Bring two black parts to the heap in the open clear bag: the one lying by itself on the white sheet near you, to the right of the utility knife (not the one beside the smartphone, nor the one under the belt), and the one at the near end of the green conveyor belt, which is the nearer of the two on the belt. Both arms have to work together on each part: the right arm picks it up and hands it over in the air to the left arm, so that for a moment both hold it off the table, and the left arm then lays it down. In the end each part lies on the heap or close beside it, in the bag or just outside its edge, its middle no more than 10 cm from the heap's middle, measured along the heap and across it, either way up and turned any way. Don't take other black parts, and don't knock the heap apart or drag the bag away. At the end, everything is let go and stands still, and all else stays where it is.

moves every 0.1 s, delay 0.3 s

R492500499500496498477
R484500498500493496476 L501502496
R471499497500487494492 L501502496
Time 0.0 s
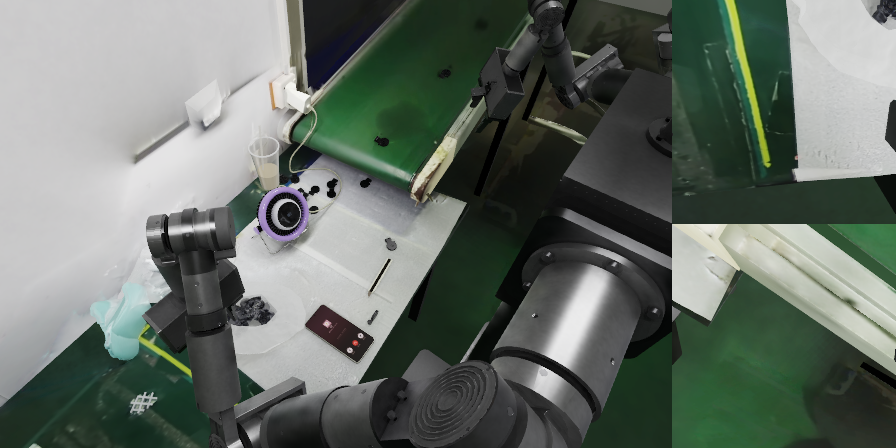C551 R592675484479596518500481598080e654660493 L441685335500600502566498575080e463664283

R462498496501482492500e462480510 L500502498
R452496495501479491500e452474508 L500502498
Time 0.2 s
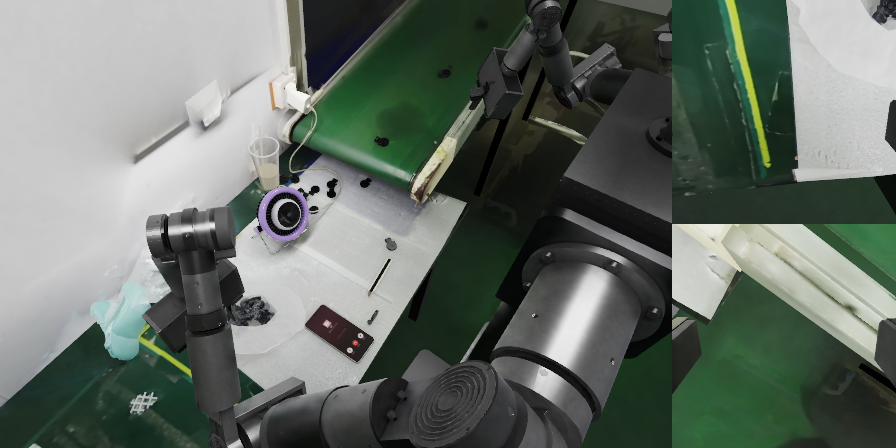C551 R590675484480596517496481598062e652660493 L441685335500600502566498575080e463664283

R446496496501477489500 L500501497
R443496494501476489500
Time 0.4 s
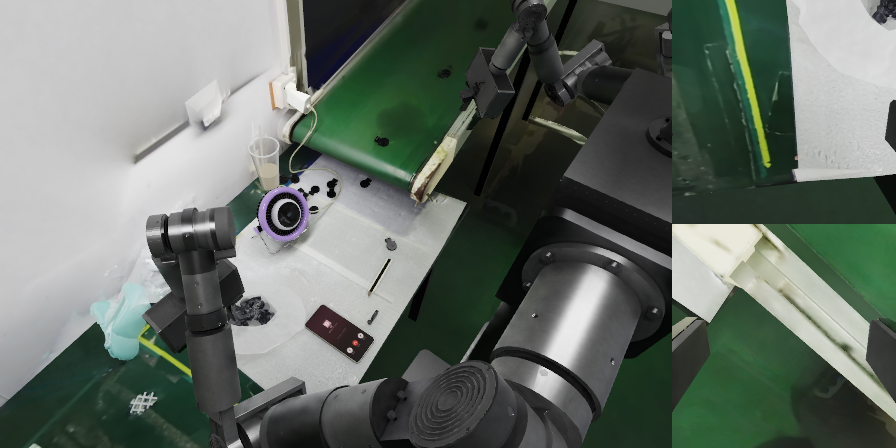C551 R583675483483597515484482597058e645657494 L441685335500600502566498575080e463664283

R443495494501476489500
R443495494501476489500
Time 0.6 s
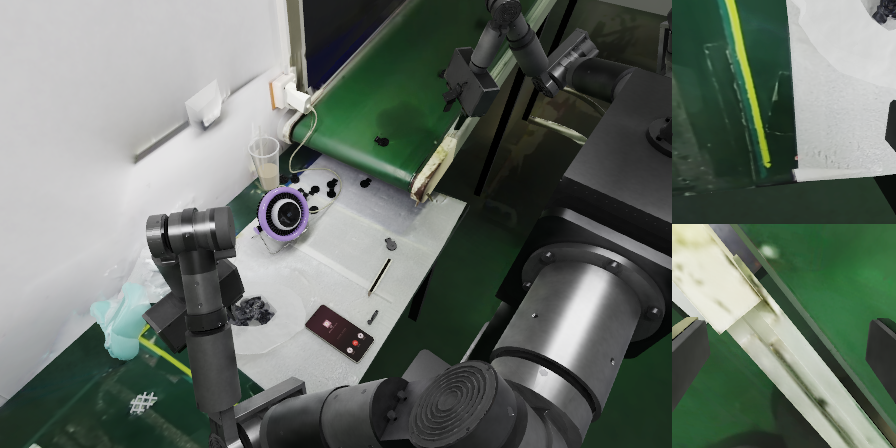C551 R569674482489599512461484591058e632651495 L441685335500600502566498575080e463664283

R442496492501476489500
R447502488500479490500
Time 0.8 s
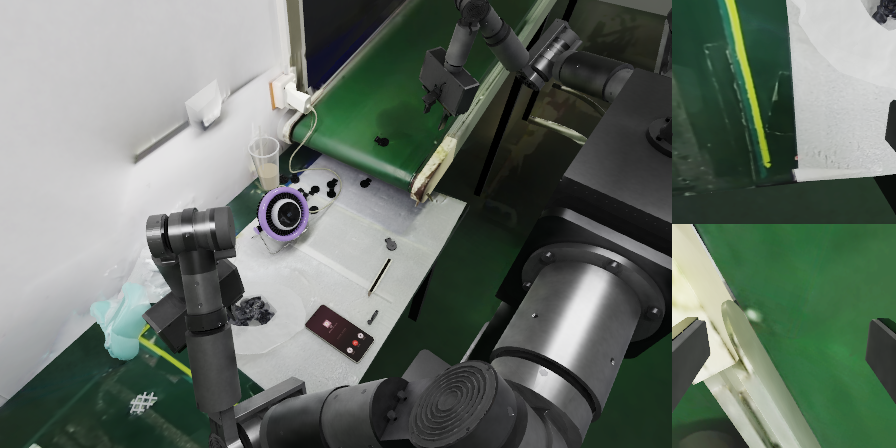C551 R557673482495599512444487582058e619647493 L441685335500600502566498575080e463664283

R452505487499480491500
R466512491499487493500
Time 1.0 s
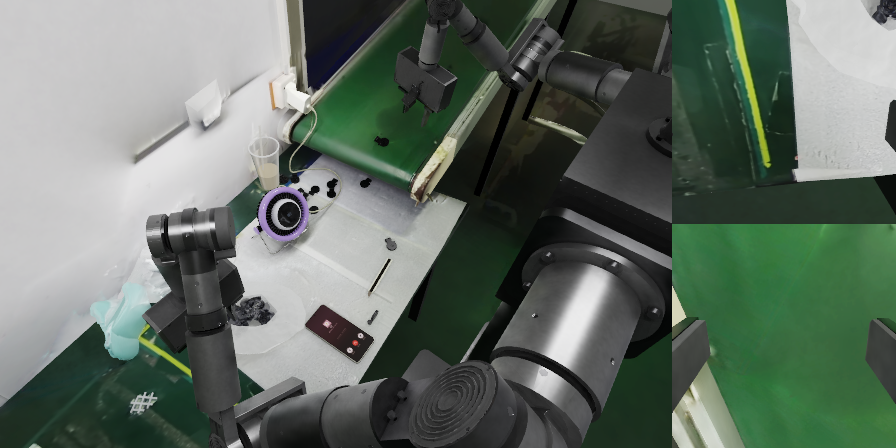C551 R545673483500599513428491569058e606645485 L441685335500600502566498575080e463664283

R478519492499493496500
R491519499500496498500
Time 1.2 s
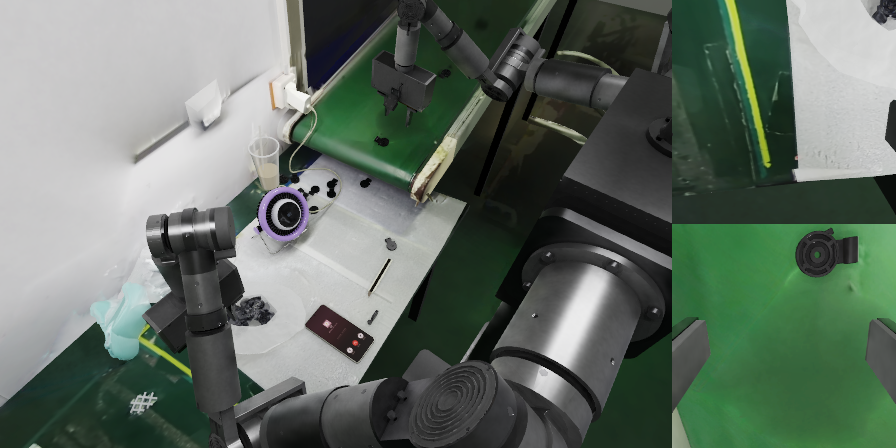C551 R537673482504599514420495560058e597645477 L441685335500600502566498575080e463664283

R501516502
R503510503e501509492
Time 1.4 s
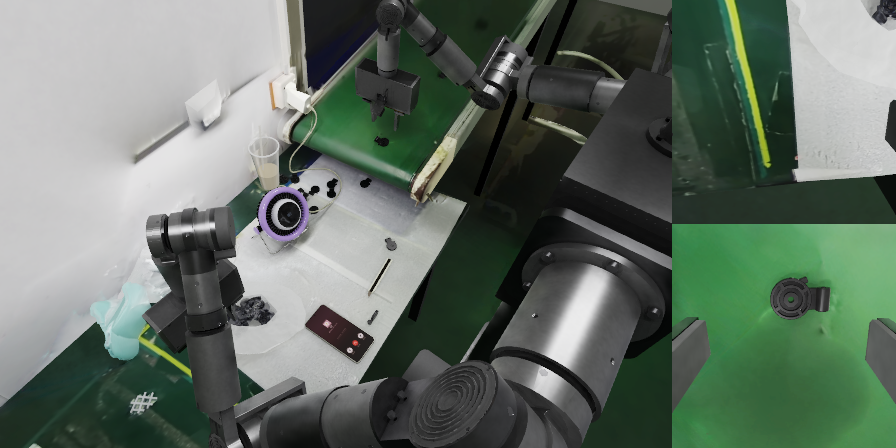C551 R529677479507599513415499552058e590645470 L441685335500600502566498575080e463664283

R503507501e498508490
R501504499
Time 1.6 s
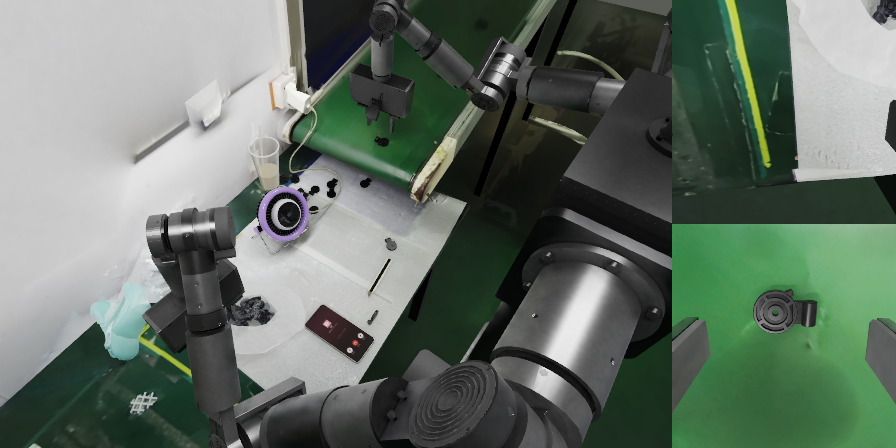C551 R528679480507599513414499552058e590645469 L441685335500600502566498575080e463664283

R501502500
R502501501
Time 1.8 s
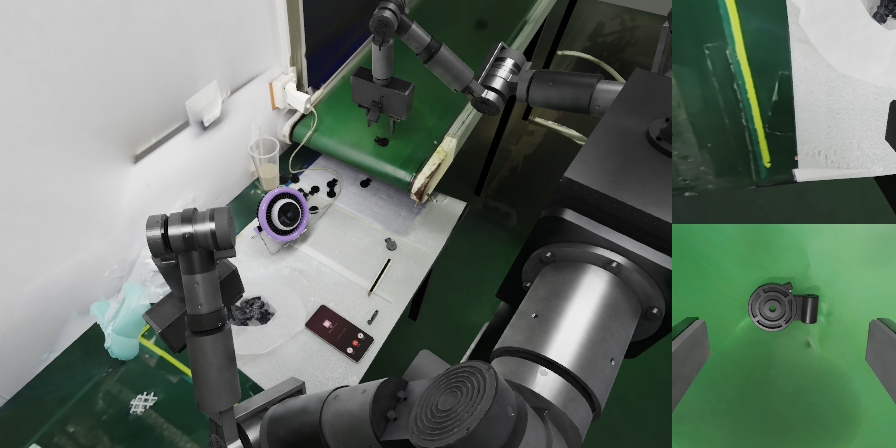C551 R529681481507599514414499552058e590647468 L441685335500600502566498575080e463664283

hold
hold
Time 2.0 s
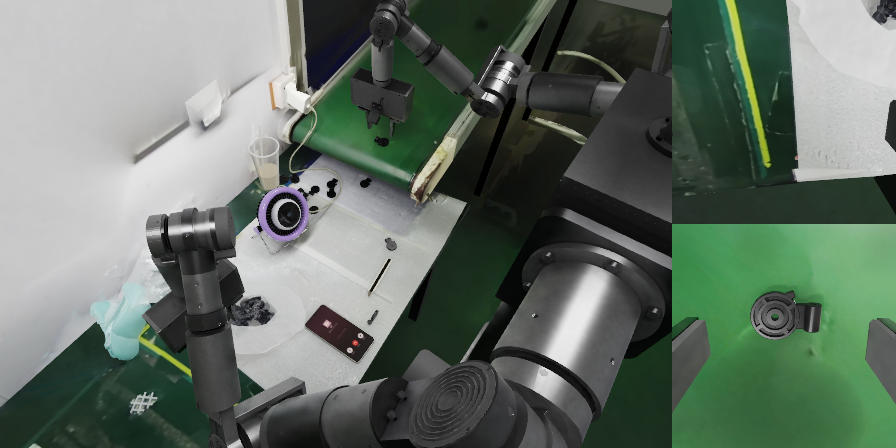C551 R529682481507599513414499552058e590648467 L441685335500600502566498575080e463664283

R502505502
R502509503
R503512503500501499500
R503513504
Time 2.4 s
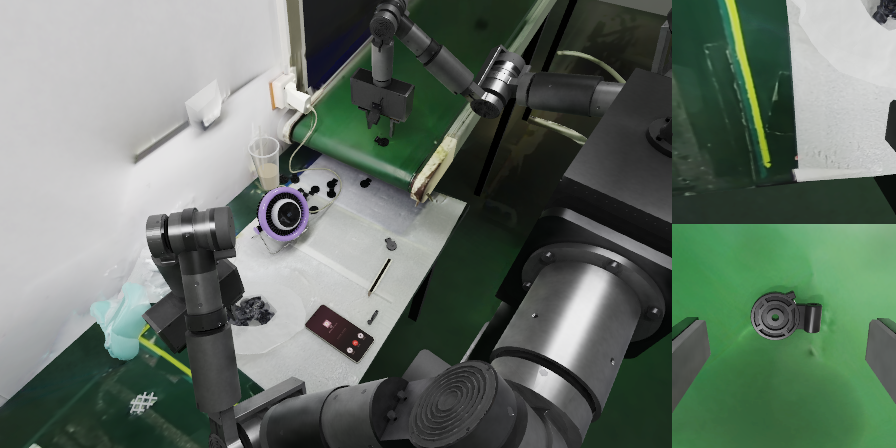C551 R529682480507599513414499552058e590648467 L441685335500600502566498575080e463664283

R503513504e502510493
R504514504e502511491
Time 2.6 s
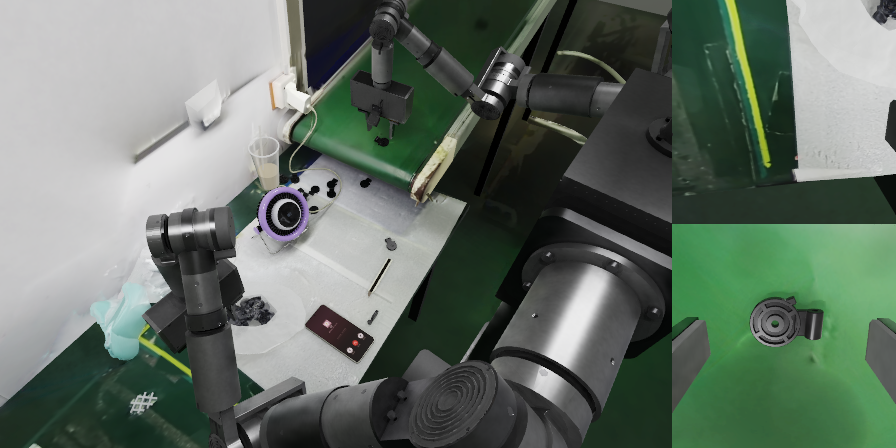C551 R529684481507599513414499552058e591650467 L441685335500600502566498575080e463664283

R504514502
R503513502500501499500
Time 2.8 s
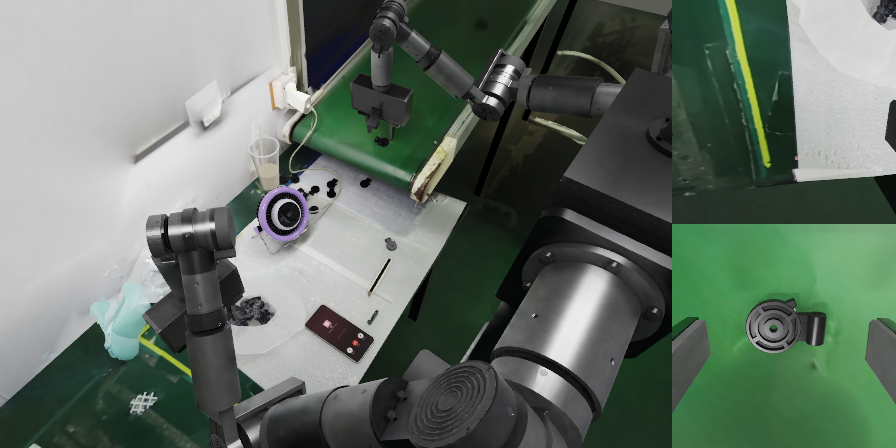C551 R529686482508599514415499552058e591651466 L441685335500600502566498575080e463664283

R502511503
R502510502
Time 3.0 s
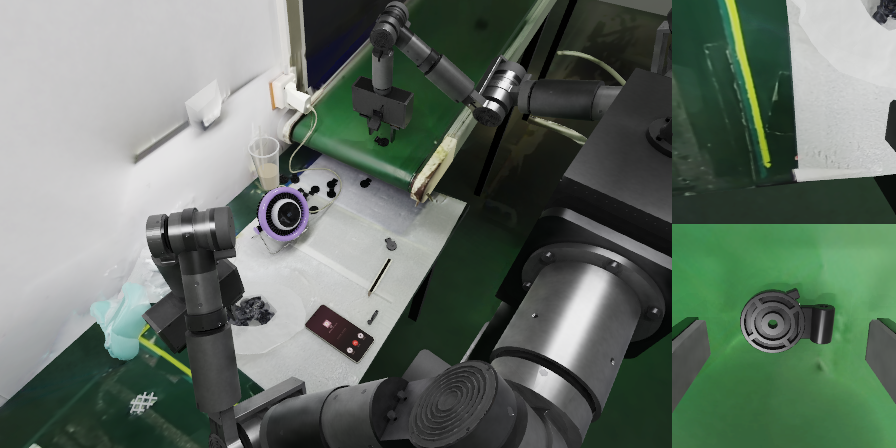C551 R530690483508599513415500552058e592653465 L441685335500600502566498575080e463664283

R502507502
R502505501e499505492
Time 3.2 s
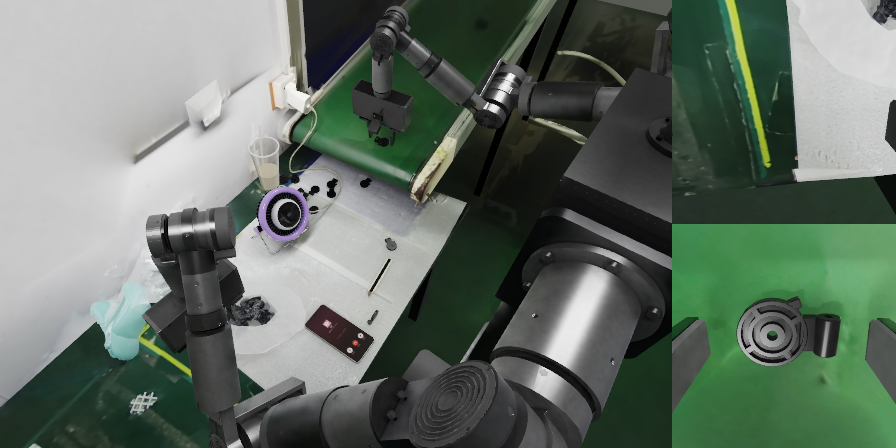C551 R530692483508599513415500553058e593654464 L441685335500600502566498575080e463664283

R501503501500500500460e498504492
R500502498499500500460
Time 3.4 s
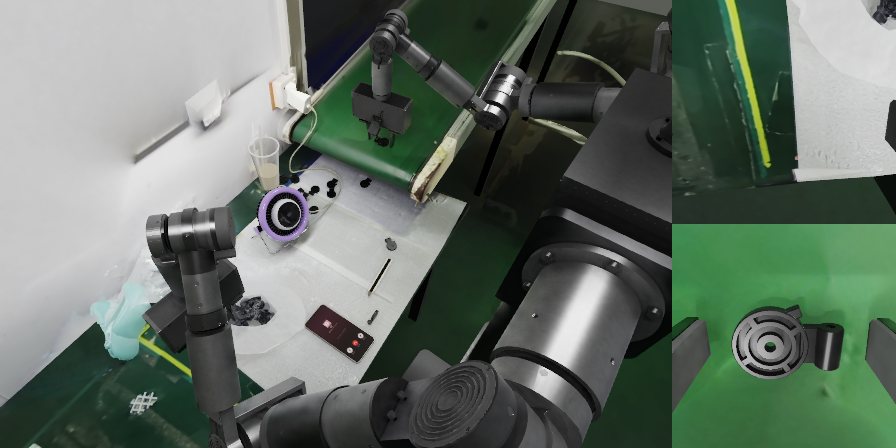C551 R530694483508599513415500552058e593655464 L441685335500600502566498575080e463664283

R501500500500500499461
R500500500500500500461
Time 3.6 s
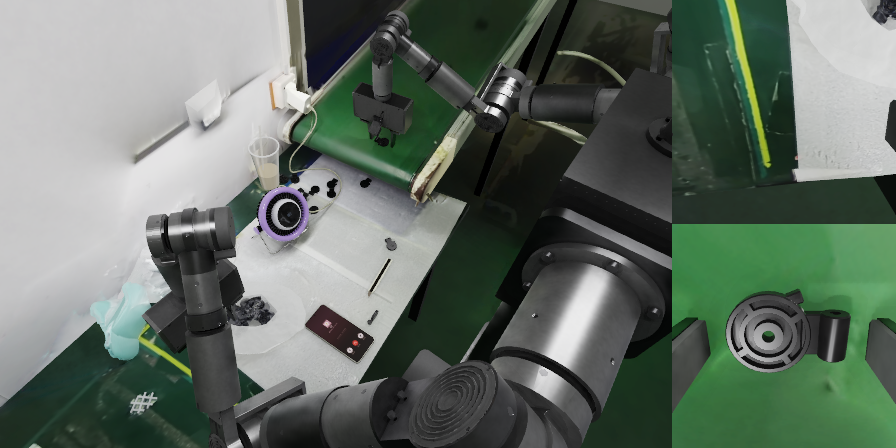C551 R531694484508599514415500553049e593656463 L441685335500600502566498575080e463664283

R500500500500500500462
hold
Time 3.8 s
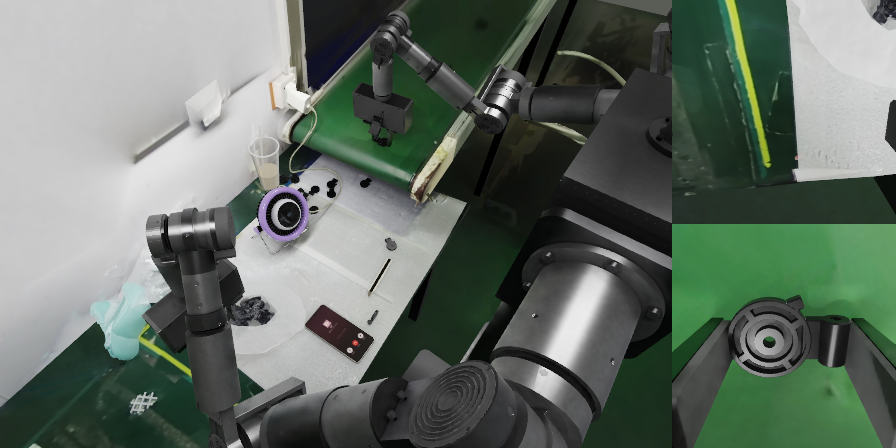C551 R531694484509599513415500553040e593656462 L441685335500600502566498575080e463664283

hold
hold
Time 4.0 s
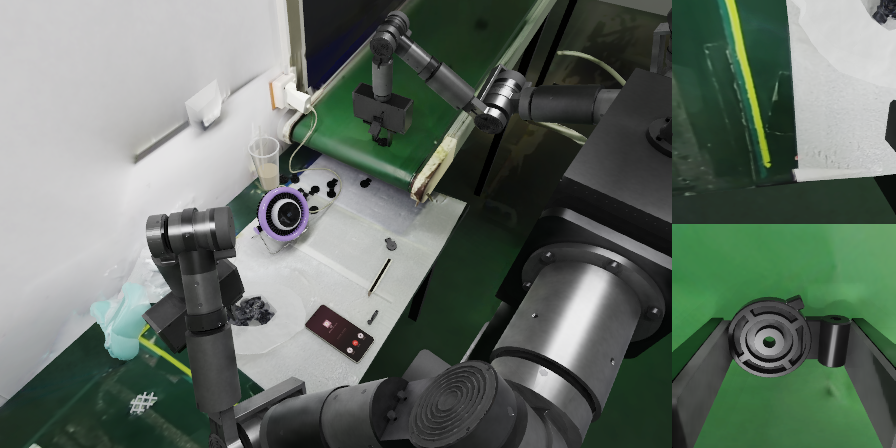C551 R531694484508599513415500553040e593656462 L441685335500600502566498575080e463664283

hold
R499492497 L505498506503500498500
R498483493 L510495512505500495500
R496477488493502505490 L517491521508500492500e497496501
R494472484486503510490 L523489529512501489500e496495500
R493471479482504513490 L525485532514502487500
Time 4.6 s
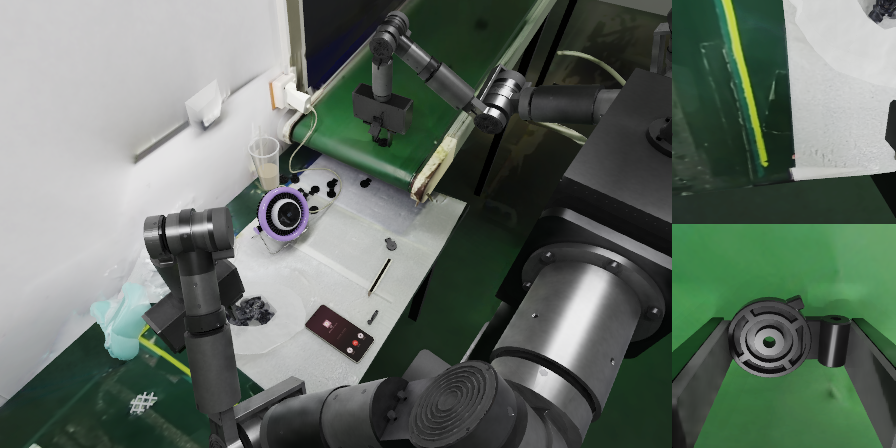C551 R531692483509599513415501553040e592655462 L443684337503600505566494575080e463664283

R491470474479506514490 L529483537516501486500
R490472470478506515490 L531483540517500485493e508506509
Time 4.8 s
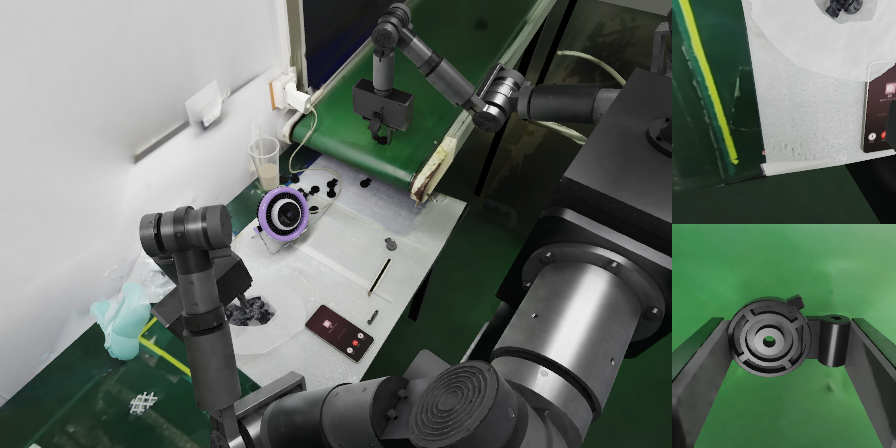C551 R530688479504600506416500554040e592654462 L448682342510599512566485574080e463664284

R489475467478505515490 L532484539516501484493e508506506
R489480463478505514490 L530484537516501485490
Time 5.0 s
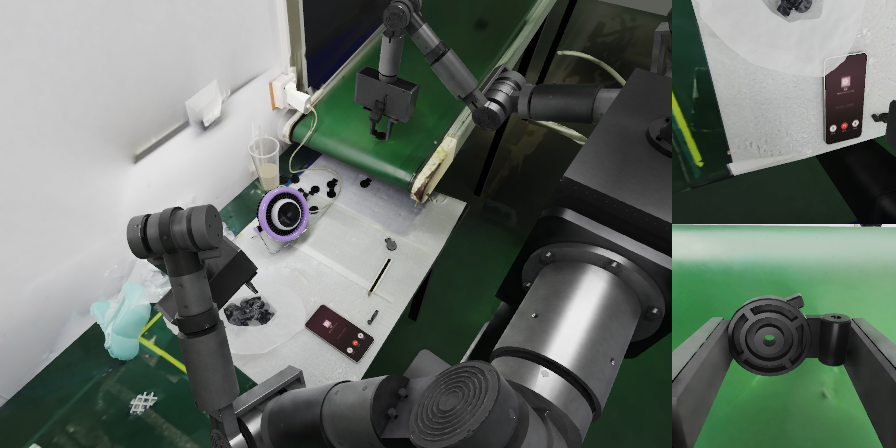C551 R527681475493599492418499557040e592654462 L453679348520596522564471571080e464664286

R489482462478505515490 L531483538516501485491
R489485461478505515490 L532484538516501484489
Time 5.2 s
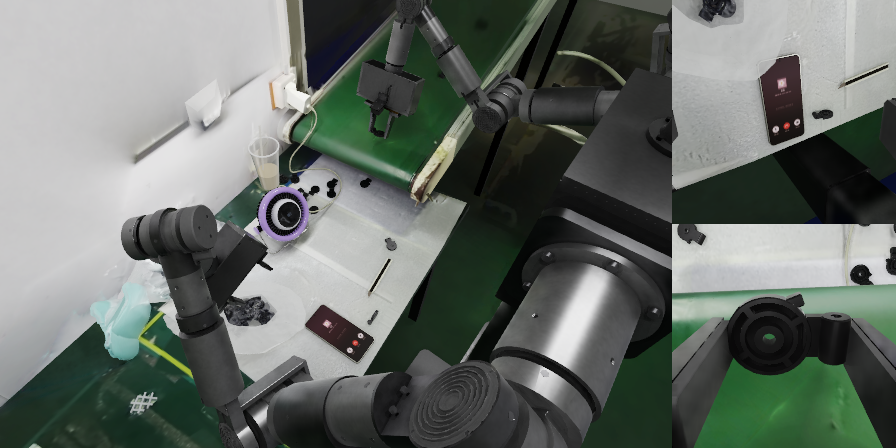C551 R525674467478594473421500561040e592656460 L461674359534587536559451564075e467666289

R489486460478505514490 L532483539517501484491
R489487459478504514490 L533483538517501484489
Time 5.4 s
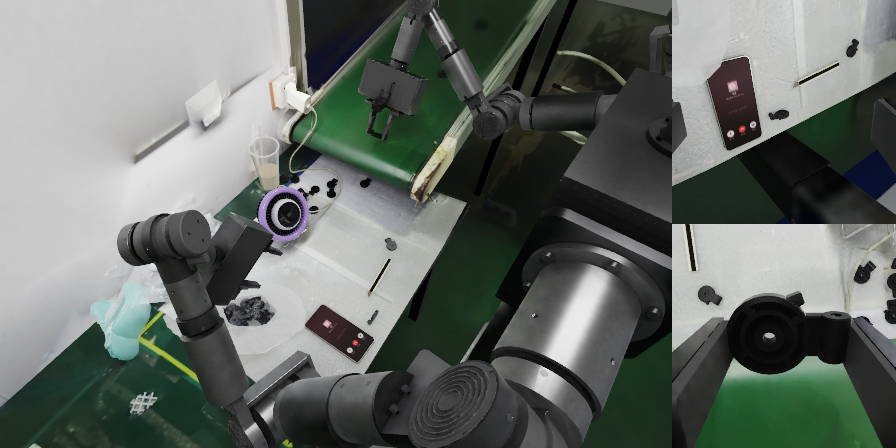C551 R523669458467585459423501564040e592659455 L468670368544578546553437557067e471669292

R489487459477504514490e513525465 L533484538516501484490
R490488459477505514490e517526463 L533484539516502484495
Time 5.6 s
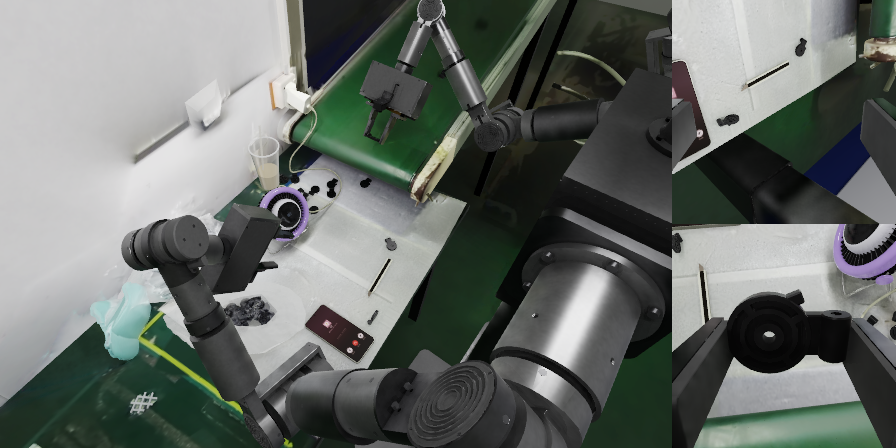C551 R520666450456573448425503567040e593663448 L475666376553565555544424548060e476672296

R491490460478505514490 L533483539516502484500
R490489459477505514490 L533483538516501484500
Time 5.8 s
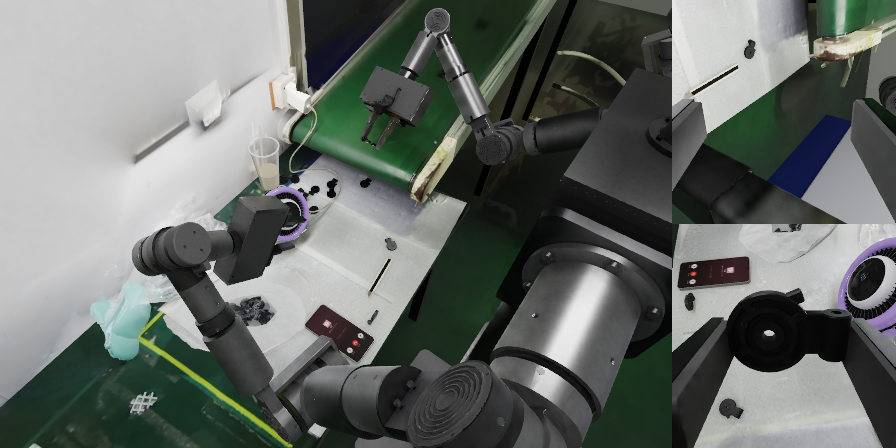C551 R517662441447557438427506568040e595668440 L482663384560551561535414537052e483675299

R490488458477504514490 L533483538517501484500e530512509
R492490464481503511490e523518462 L528486532514501486500e520509501
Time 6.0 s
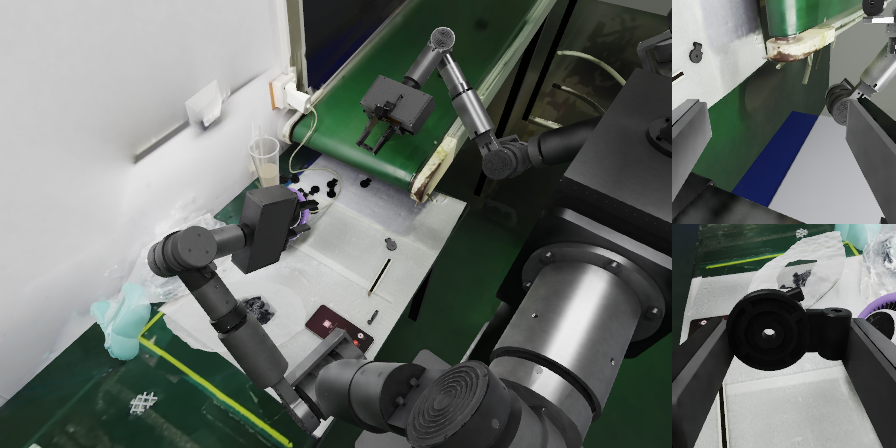C551 R514659434438540433429509570040e598673431 L489659393566536566525407526050e490678304

R494492470484503509490e525517473 L524492524510502489500
R498499480490502505490 L516494517507501493500
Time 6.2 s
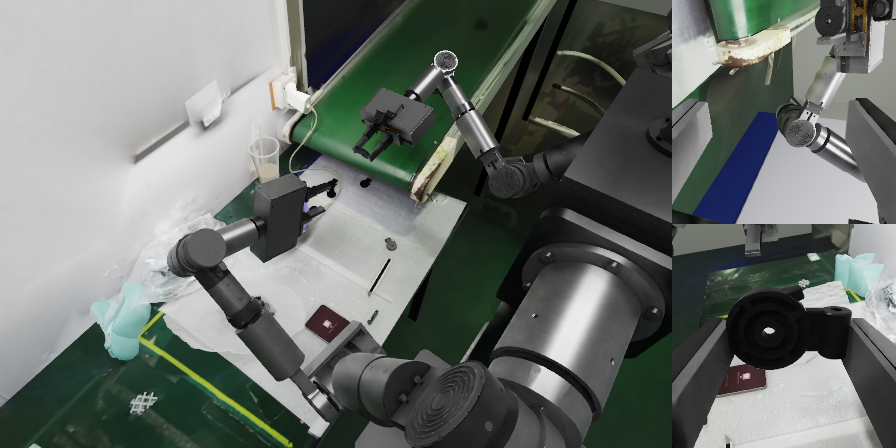C551 R511656425432521430430512571040e600676420 L496654401570517569513402512050e496680306

R498499486493501503490 L511495512505500495500e500503494
R498499493497500502490e509506498 L505497506502500497500e493502490
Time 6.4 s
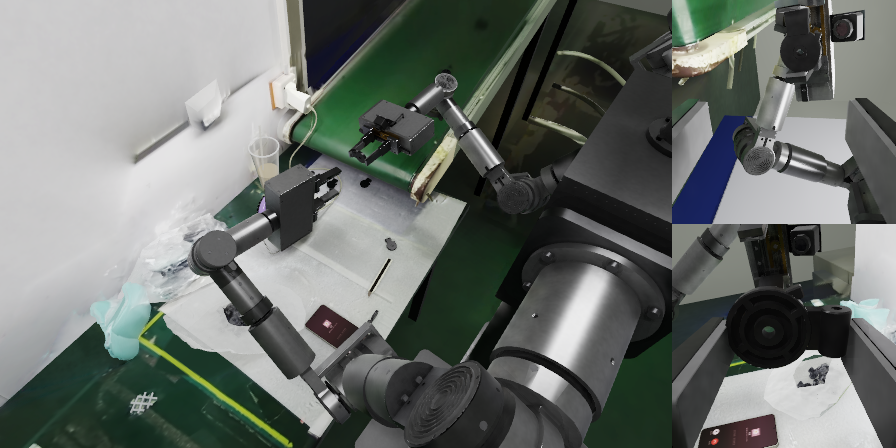C551 R510653420430510430431514571040e603678414 L500653405571509569507400506050e499681307

R500500498e508506505 L501504499
R501503500
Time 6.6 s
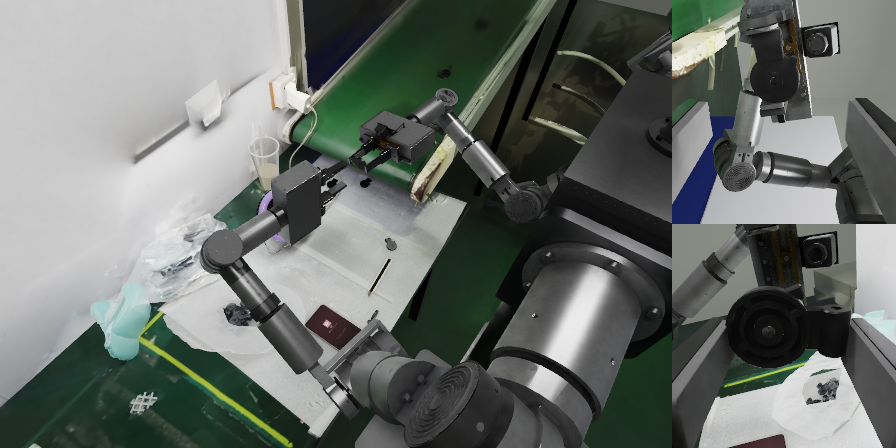C551 R509654417428503430432517571040e607680410 L503650409572501569501400500050e502682307

hold
hold
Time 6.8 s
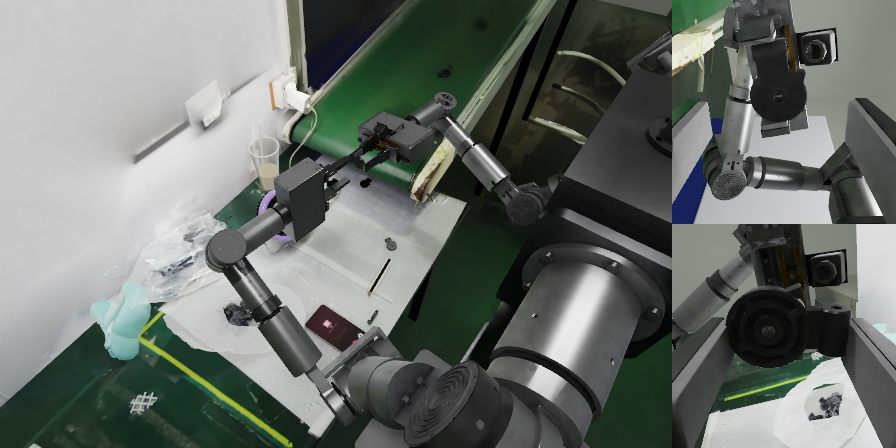C551 R509652415428500430431517571040e607681410 L504650410572500569500400499050e501682306

hold
L504501503
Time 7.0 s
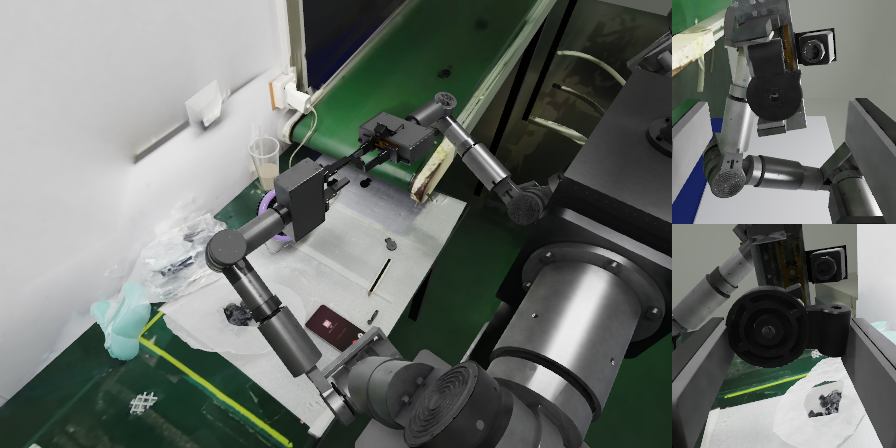C551 R509652416428500430431517571040e608681410 L504650410572500569500400500050e501682306

L508502506501500501500
L512501509e495502493
L514501511e492502491
L513504508500501501494
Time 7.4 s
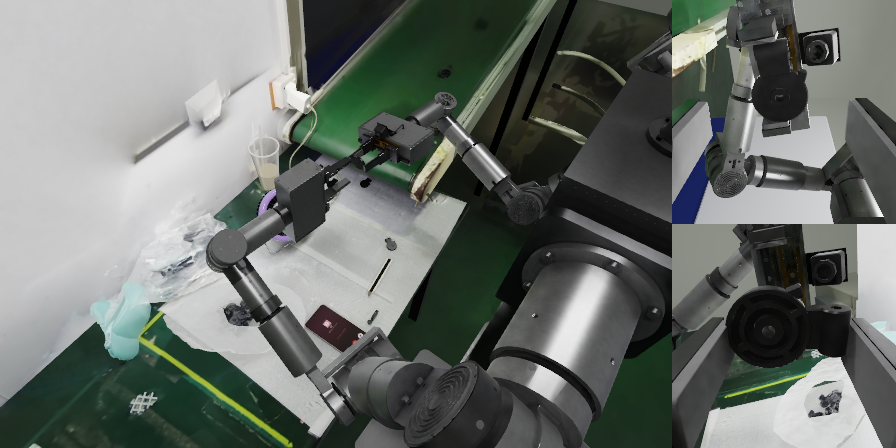C551 R509652416428500430431517571040e608681410 L505651410572501569501400500050e501682305

L510502507500500500494
L507500506e492500494
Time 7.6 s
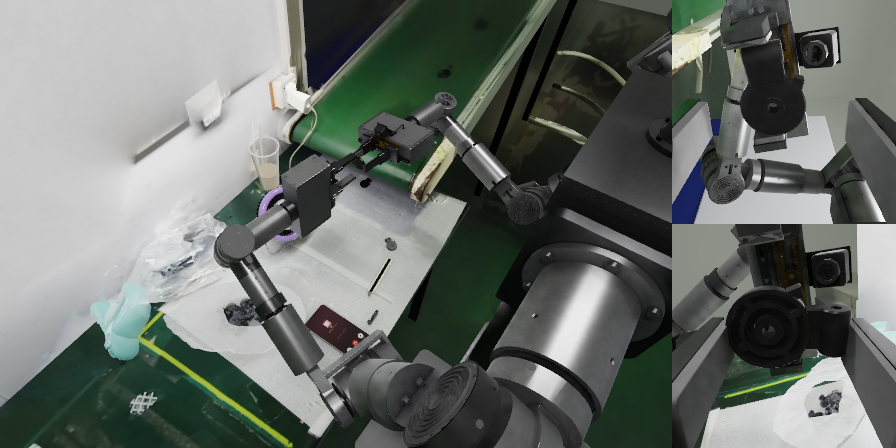C551 R509652416428500430431517571040e608681410 L508651413572500569500400499050e500683305

L505500504e487499490
L502503501500501501460
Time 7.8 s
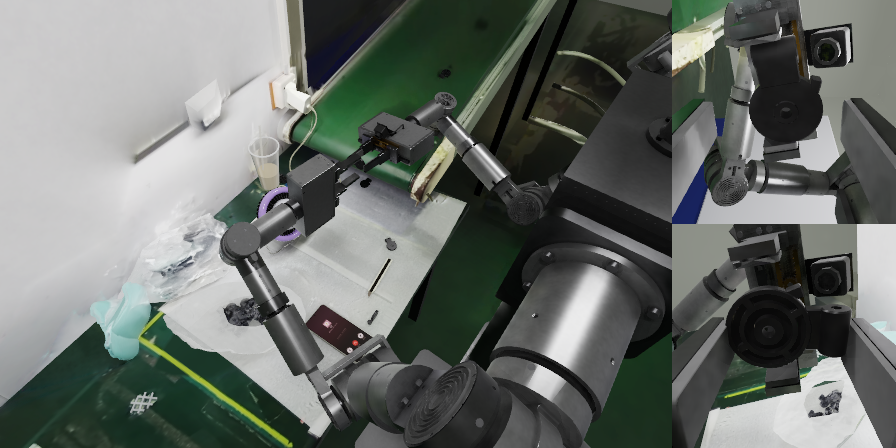C551 R509652416428500430431517571040e608681410 L510652415572500569501400499045e500683304

L500501500500500501460
L499500500500500500473
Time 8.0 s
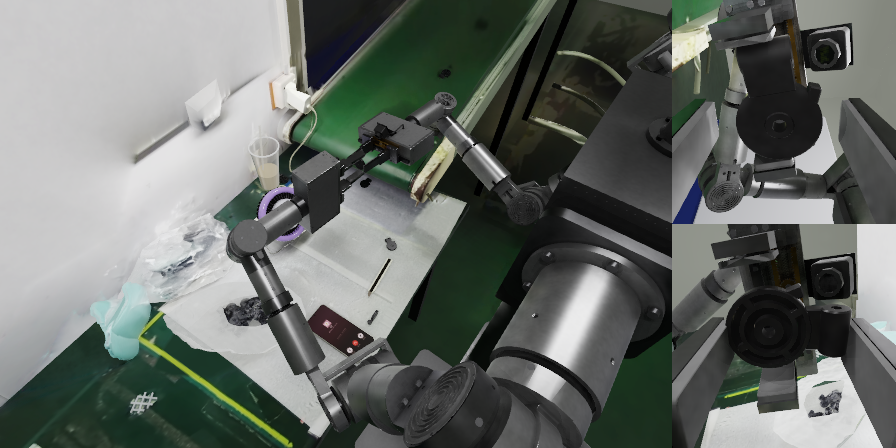C551 R509652416428500430431517571040e608681410 L512651416572499569500400499045e499683303

L500500500500500500473
L500500500500500500473
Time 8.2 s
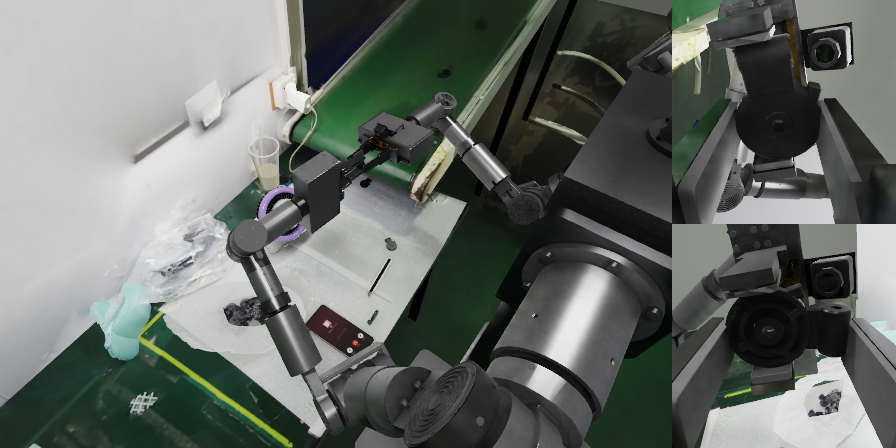C551 R509653416428501430431517571040e608681410 L512651416572499569500400499027e498683302

hold
hold
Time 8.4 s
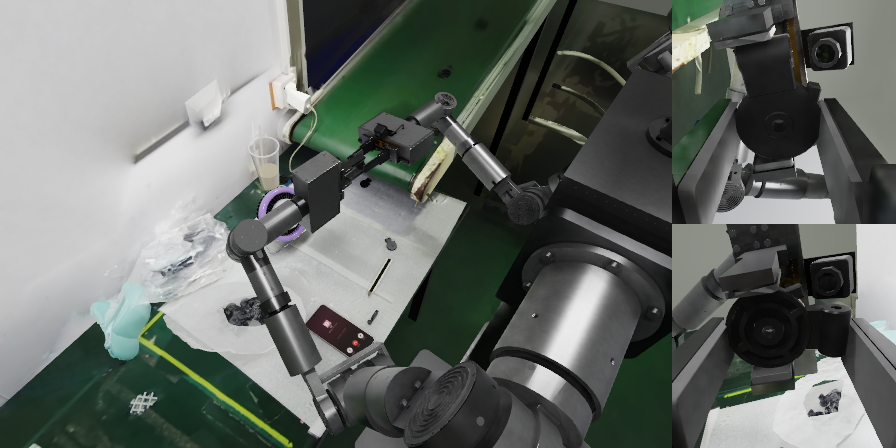C551 R509653416428501430431517571040e608681410 L512651416572499569500400499027e498683302

hold
hold
R500500500500500500518
R500500500500500500518
R500500500500500500511
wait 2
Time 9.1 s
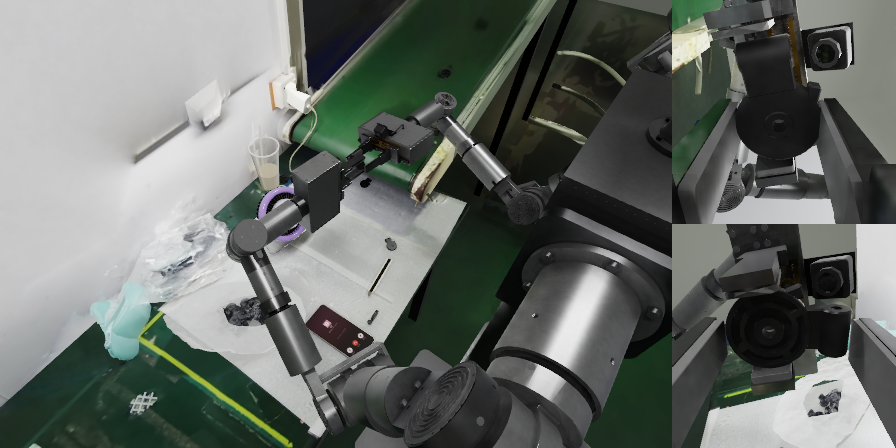C551 R509653416428501430431517571058e608681410 L512651416572499569500400499027e498683302

hold
R507503505500501499500 L494501495
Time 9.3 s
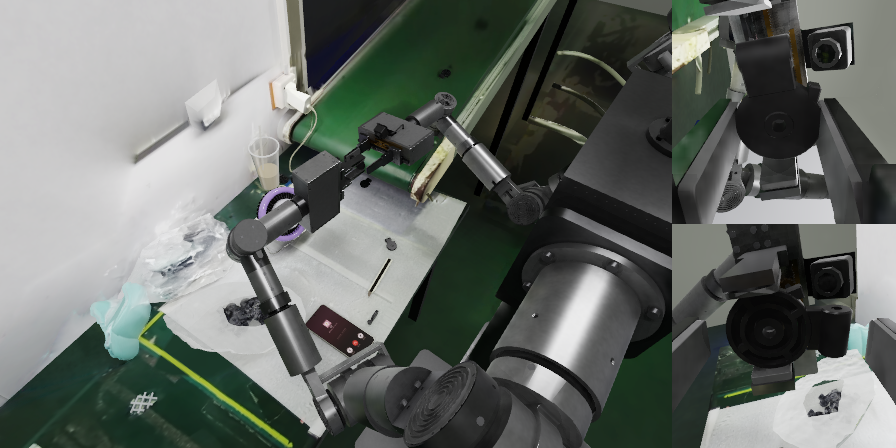C551 R509653416428501430431517571058e608681410 L512651416572499569500400499027e497683302

R513506509501501498500 L488503490
R517515512507501492500e520513525 L481508483496501507490
R520522513511502487500e523515535 L476511478492503513490e461485484
R523533513516502483500 L471515474490504517490e454479483
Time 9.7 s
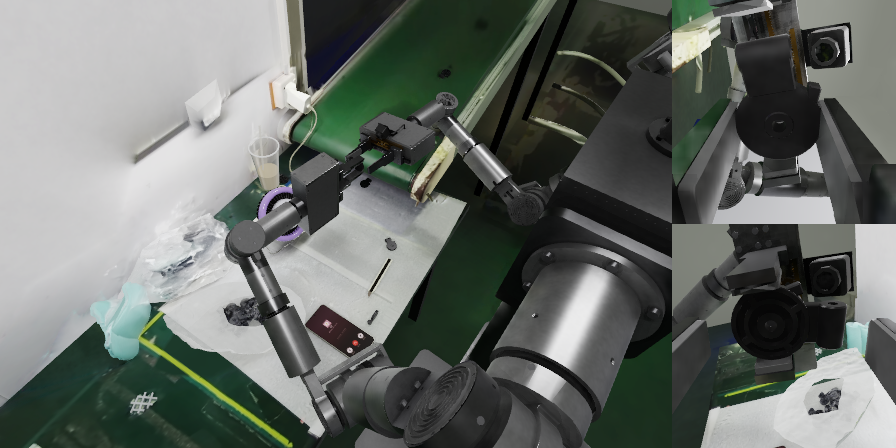C551 R510653416428501431432517571058e609682411 L511652414572499569500400499027e496683301

R524537513518502481500 L467521471488504519490
R521538510518502481500 L467522471488504519490
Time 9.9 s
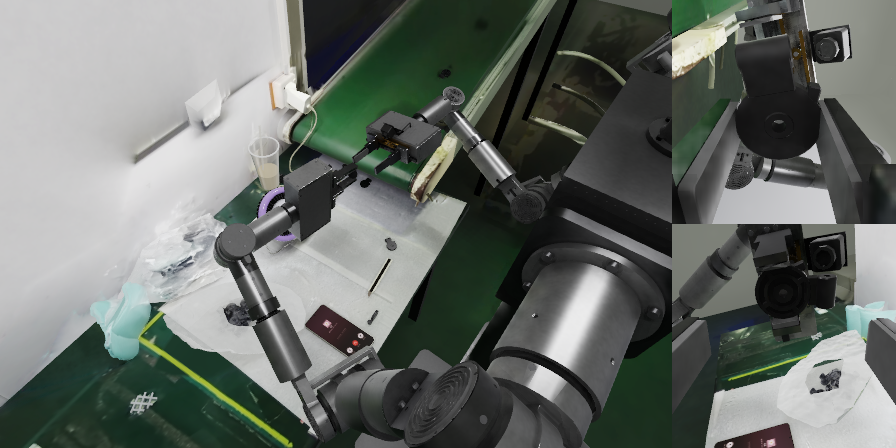C551 R514656419428510431434519572058e613685416 L506654411573507568506400503027e491681299

R520539509517502481500e512504527 L468524471488504520490
R518539507517502482500e509502525 L468526472488504520490
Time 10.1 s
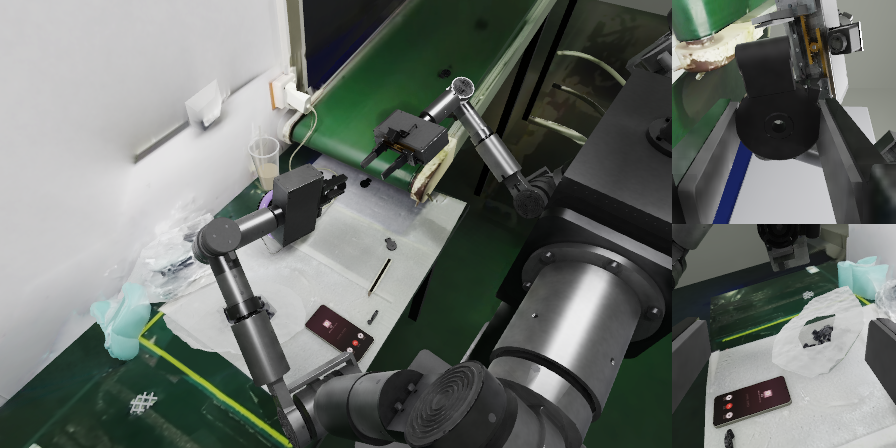C551 R521666422430533436439520577058e617687423 L499659403574525563523403512027e480675295

R517542507518502481500 L470527472488504520490
R515541506517502481500 L472528472488504519490
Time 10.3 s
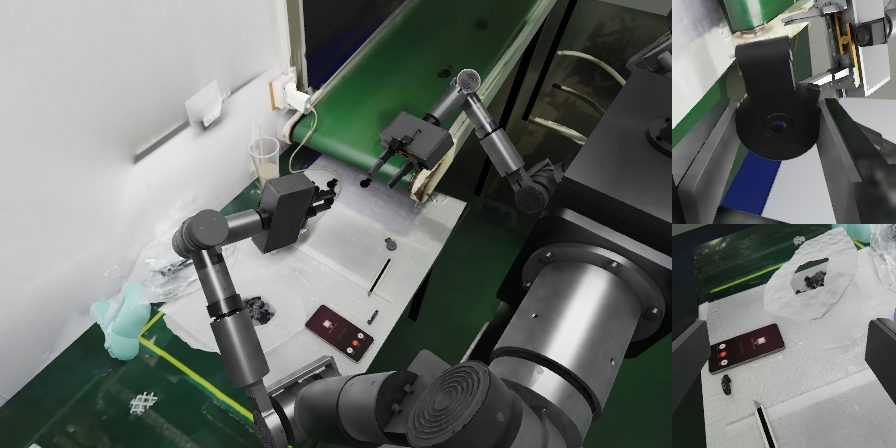C551 R525675423436550442443520580058e620688428 L492665397570542557538409519027e472670292

R513541506517502481500 L473529472488505519490
R511541504517502481500 L473530473488505519490
